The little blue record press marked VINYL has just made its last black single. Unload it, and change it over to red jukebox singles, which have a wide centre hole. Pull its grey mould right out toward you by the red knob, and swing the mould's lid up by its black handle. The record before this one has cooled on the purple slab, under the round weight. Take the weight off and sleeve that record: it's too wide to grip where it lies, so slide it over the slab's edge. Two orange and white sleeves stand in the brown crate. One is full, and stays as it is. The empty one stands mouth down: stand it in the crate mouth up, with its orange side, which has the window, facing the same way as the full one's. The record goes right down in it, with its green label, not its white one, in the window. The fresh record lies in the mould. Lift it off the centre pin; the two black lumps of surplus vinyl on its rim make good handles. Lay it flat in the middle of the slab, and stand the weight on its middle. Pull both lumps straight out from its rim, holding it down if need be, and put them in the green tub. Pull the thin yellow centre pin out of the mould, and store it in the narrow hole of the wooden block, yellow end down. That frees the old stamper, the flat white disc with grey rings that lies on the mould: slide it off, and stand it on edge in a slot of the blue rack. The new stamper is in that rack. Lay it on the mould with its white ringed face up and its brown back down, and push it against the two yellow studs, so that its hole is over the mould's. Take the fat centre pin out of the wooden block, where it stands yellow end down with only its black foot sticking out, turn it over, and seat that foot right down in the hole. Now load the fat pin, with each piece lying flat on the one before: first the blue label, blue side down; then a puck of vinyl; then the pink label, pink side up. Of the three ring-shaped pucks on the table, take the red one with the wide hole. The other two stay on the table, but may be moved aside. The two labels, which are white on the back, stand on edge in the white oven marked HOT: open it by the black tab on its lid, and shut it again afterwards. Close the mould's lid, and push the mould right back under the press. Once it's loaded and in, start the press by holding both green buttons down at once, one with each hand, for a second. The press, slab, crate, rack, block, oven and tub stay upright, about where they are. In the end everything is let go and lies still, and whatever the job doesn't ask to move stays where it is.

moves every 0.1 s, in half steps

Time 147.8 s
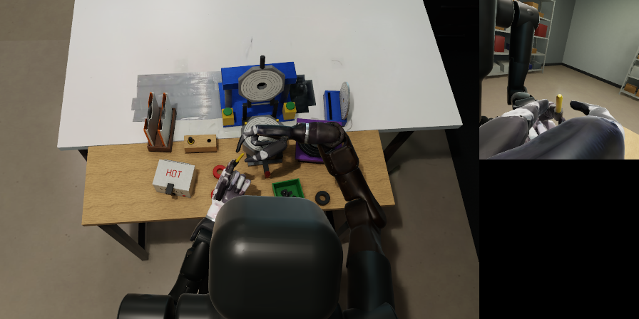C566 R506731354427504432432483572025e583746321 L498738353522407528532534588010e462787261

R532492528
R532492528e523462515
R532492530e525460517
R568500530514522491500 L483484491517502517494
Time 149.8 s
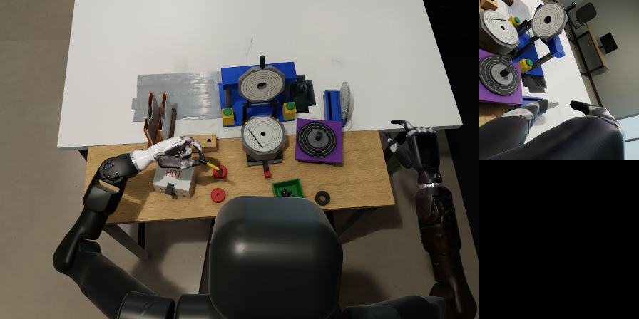C566 R601729374443532576528421555025e629751269 L479728353587510451550481584010e405752297

R609518508524548491500 L490516535531502550494
R564518505512528497500 L494522538529500553494
R518516501500508504500 L496526540529500553494
R502506500e484518503 L500532544527498553494e506456542
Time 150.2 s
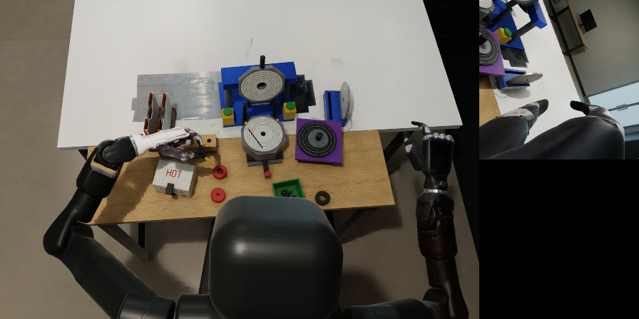C566 R612732376457528586534417543025e626755267 L479736360575551457556485581010e403741306

Re482518503 L503536548525496553494
L507540550523492551494
R496502500 L511546551521492551494
L517554555519490551494
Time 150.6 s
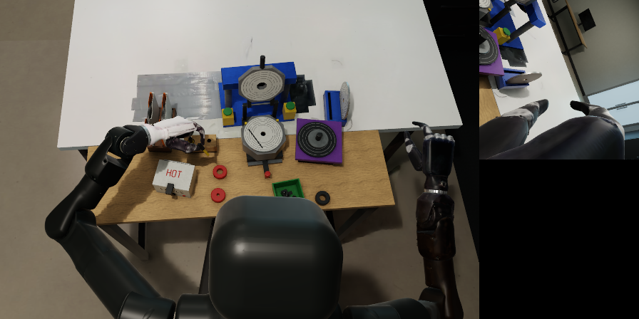C566 R613732376458527586535417543025e624757267 L480748370551581472554495584010e407734313

L521558561519488551494
Re484516505 L527564563519484549494
Re482518505 L530570567519482549494
L522554545509492528494
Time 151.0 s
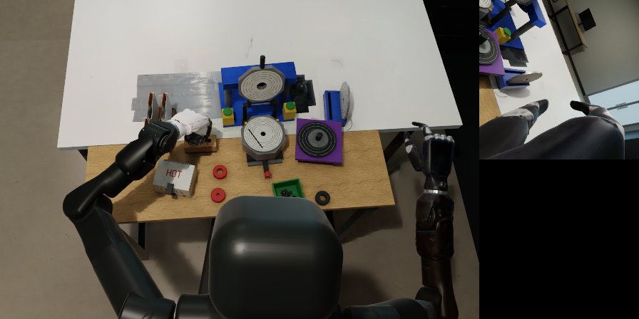C566 R613732375458527586535417543025e623758267 L483761382524596487544501590010e415732322

L513534527502500508494e535524514
L497522522e520526501
L497522514
L498518504
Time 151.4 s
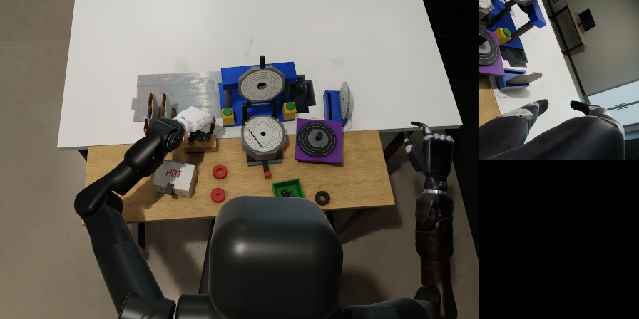C566 R612732376458527586535417543025e622759268 L485766387521597488544501590010e420735324

Re490510503 L496508502
Re490510503
hold
hold
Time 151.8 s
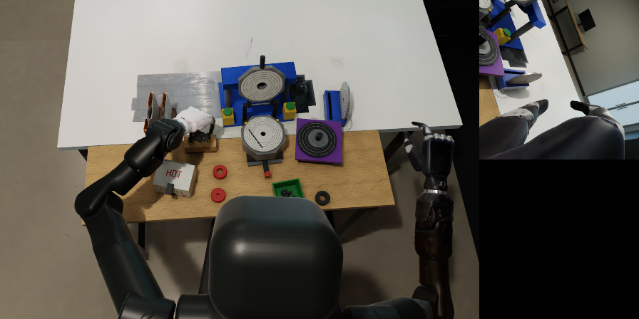C566 R612732375457527586535417543025e621760268 L485767387521597488544502590010e419737323

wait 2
R458506494504490492500 L506480472505502478494
R413512489507480486500 L511460445512504455494
R387516484507474486500 L506458426513504449494
R387518482505474488500 L500466422511502449494
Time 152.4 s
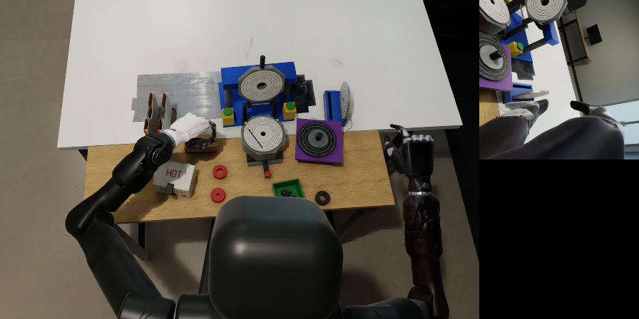C566 R597734374449528581521412543025e619762268 L488757378549587496544479588010e413744313

R389516482505474486500 L504464422511504449494e475578407
R389514484507474486500 L504464422511504449494e487578407
R389512484507474488500 L508462423511504445494
R387508484507474488500 L512466421511506447494
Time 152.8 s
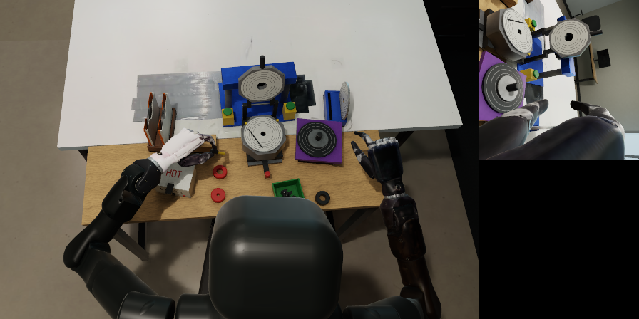C566 R575738370439532573503410543025e615764270 L488747363577564503535455582010e410757297

R385506484509474487500 L505486450504502470494
R385506486509474487500 L501504478497500490494
R385506486509474487500 L500500496
R385504484509474487500 L502496500
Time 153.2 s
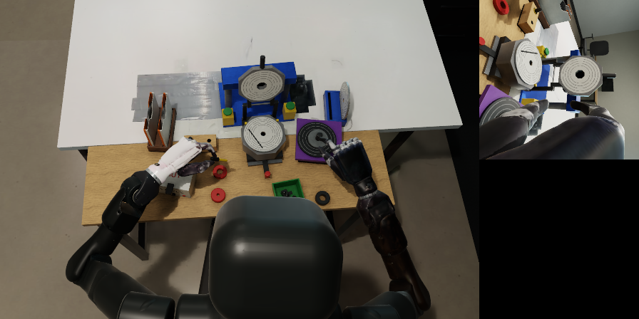C566 R553741368431536563486408537025e610766276 L488747359582557503531452582010e410762291

R383504484507474488500 L504496498
R383504484507472488500 L502496498
R383502484509472487500 L502496498
R385504486509474485500
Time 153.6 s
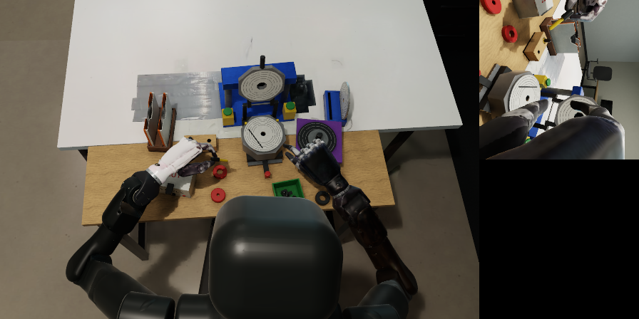C566 R534743365425540553472409529025e604767283 L489746359582557502531452582010e411762291

R385504486507474486500e469486564
R383502486507474488500e470480568
R387500488509474485500
R387498488509474487500
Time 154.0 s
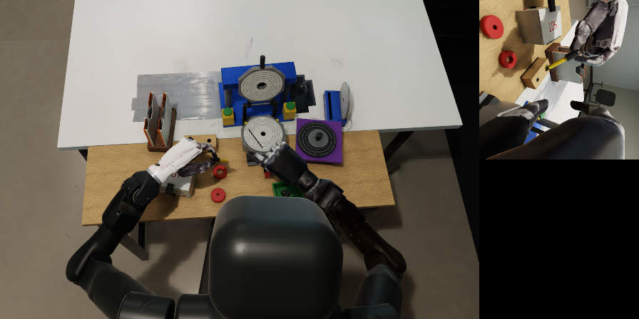C566 R510747361422547540456412519025e597765296 L489746358582557502531452582010e411762291

R383500486509474487500
R381502486509474485500e446466575
R423494490506482492500e469470552
R472484500506494500500
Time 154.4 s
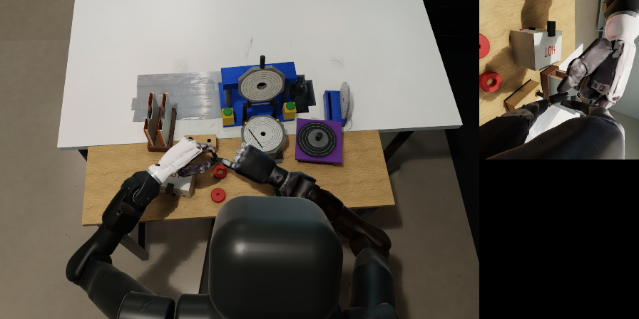C566 R492748359421553531447416508025e589761306 L489746358582557502531452582010e411762291

R496486502
hold
hold
R544494508496510506500 L494520532495498522494
R589488511493520512500 L485540565490494545494
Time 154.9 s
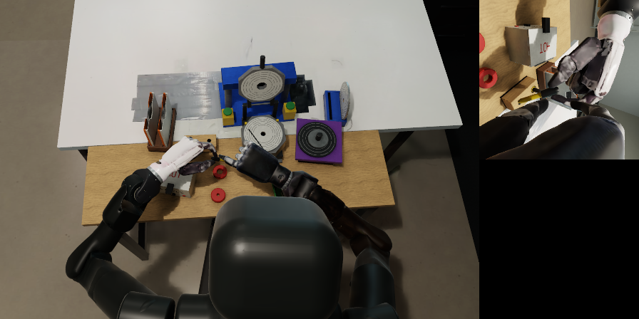C566 R496745360420549534451413510025e591761304 L488749362577564501534458584010e411759294

R617492516491526515500 L481540585491492555494
R623502515491526515500 L483534585493494554494
R623504513491526515500 L487532585493494554494
R621502514491528513500e567498438 L489534585493494554494
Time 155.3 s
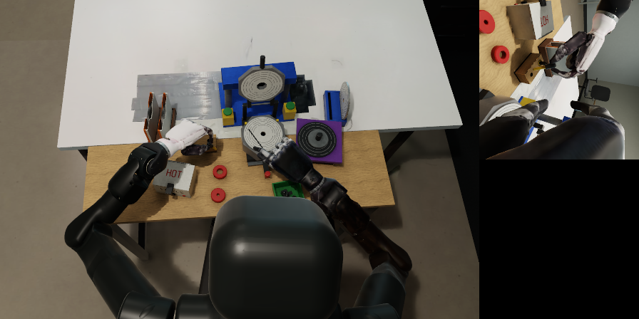C566 R518743363421542546464409522025e602763294 L485760378546589498542480588010e413748310

R621500514491526513500e563494441 L493526564498498532494e537472554
R621496512491526513500 L502518540500500508494e529502522
R621496512491528513500 L501524522
R617498510491526515500 L497526516
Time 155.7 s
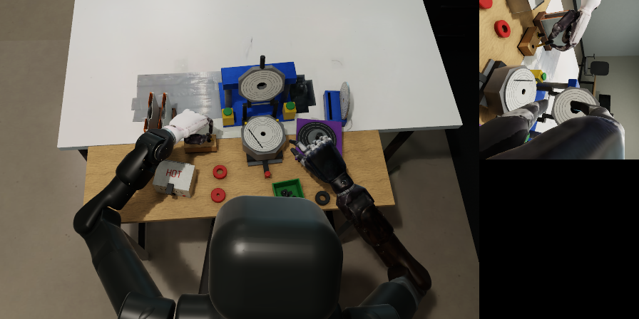C566 R540740367426536557479408532025e612762283 L485764386539592498543484589010e417745316

R617498510491524515500 L498516508
R617498512491526513500 L498508502
R617496512491526513500 L500506500
R615496510493526514500 L500506500
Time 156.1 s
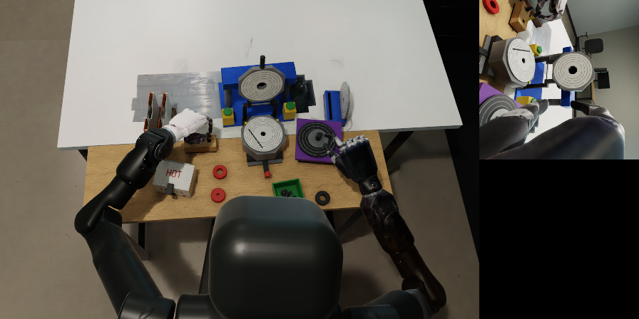C566 R562737369433531567496408538025e618760275 L484765387539592498542484589010e418746316

R617496512493526514500 L500506498
R617498512491526515500 L500506498
R617494512491526513500 L500504500
R615492512491526513500
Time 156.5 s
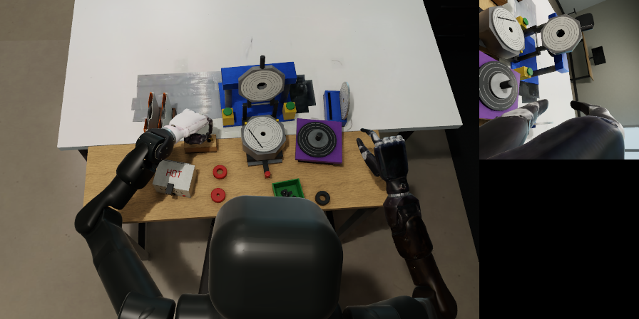C566 R581735372441528576511410542025e622758270 L484765386539592498543484589010e418746316

R615492512491526513500e507498482
R615492512491526515500e503500486
R611492512493526516500
R609494512491526517500
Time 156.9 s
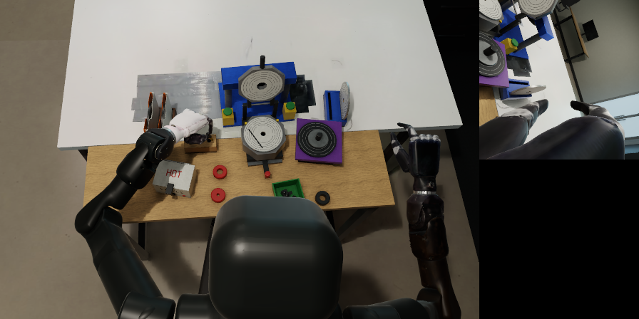C566 R606732375454527585530415543025e623757267 L484765386539592498543484589010e418746316

R568496506494516508500
R524496501
hold
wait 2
L498504500496502506494
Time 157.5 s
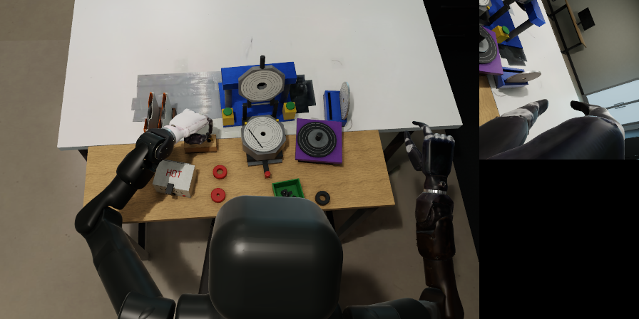C566 R613732376459527587534416542025e625756267 L484766386538592497543485589010e418746316

L496508500493500510494
L496506502493500510494
L498500506495500510494
L499502510496500506494
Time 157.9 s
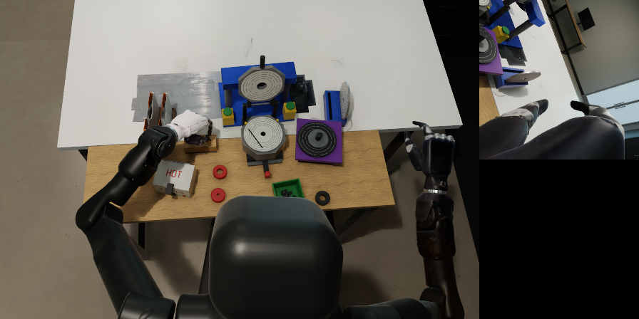C566 R613732376458527587534416542025e625756267 L483768386532595492545492589010e419744318

L501502512
L499506510
L498510508
L498514504
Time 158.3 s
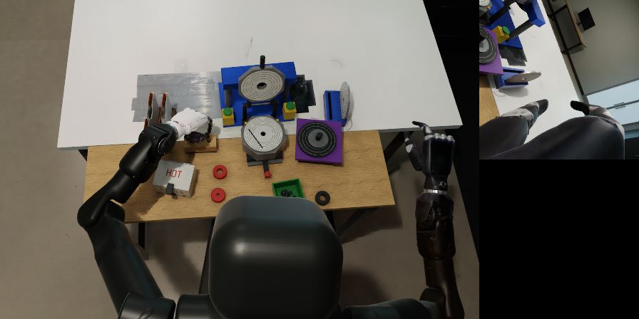C566 R613732376458527587534416542025e625756267 L483769389531595493544492589010e420744319

L500516502
L502510500
L502512498
L502514498
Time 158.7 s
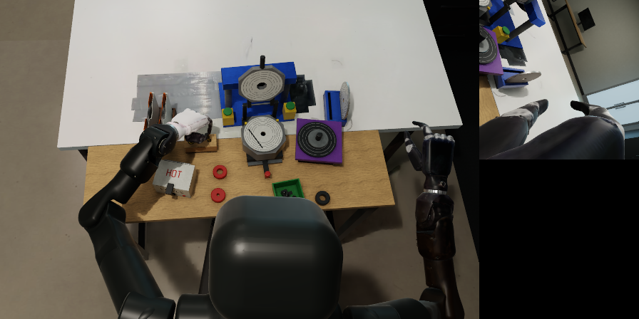C566 R613732376458527587534416542025e625756267 L483771389531595493544492589010e420744319

L502512498
L502514498
L502514498
L502512498
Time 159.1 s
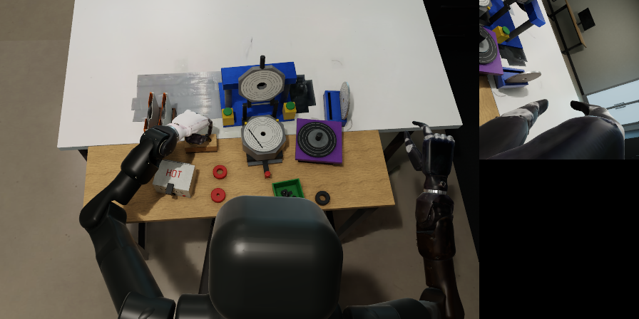C566 R613732376458527587534416542025e625756267 L483773389531595493545492589010e420745319

L502514498
L502520498
L500500500500500500494
L500500500
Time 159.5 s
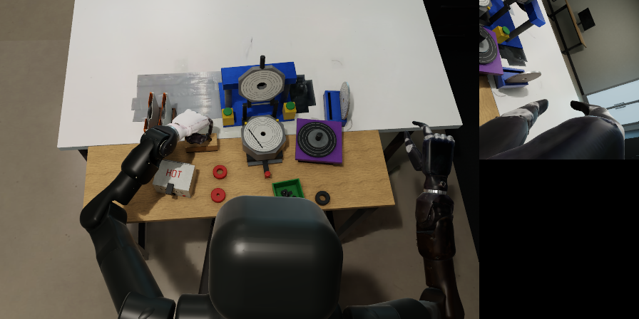C566 R613732376458527587534416542025e625756267 L483773389532595494545491589010e421745319

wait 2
L500502496
L500502492496500500494
L500506492
L498514496
L498518496
L500522496
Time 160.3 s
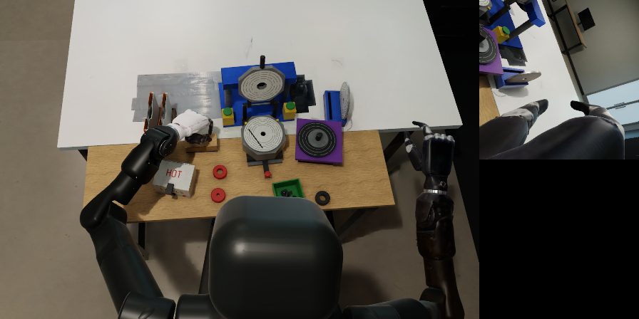C566 R613732376458527587534416542025e625756267 L484773389532595494545491589010e421745319

L500526494
L500532494
L498536492494498502494
L500500500500500500494
